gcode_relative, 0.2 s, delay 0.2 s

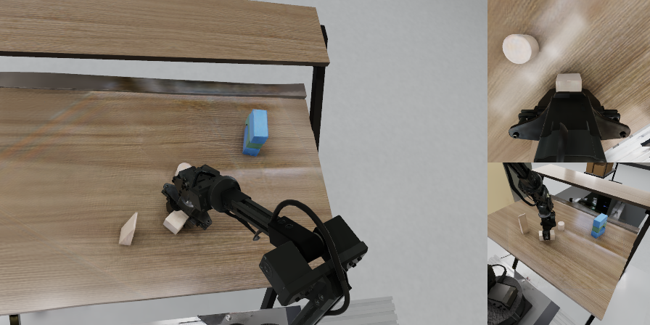R 253 101 21, 1 -1 -100, -72 -70 0, 30. Camera -2 249 797, 40 -31 -86, -13 -95 28

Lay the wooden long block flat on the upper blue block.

G91 G1 X5.7 Y-10.7 Z30.9 A-0.4 B0.7 C3.8 S16.4
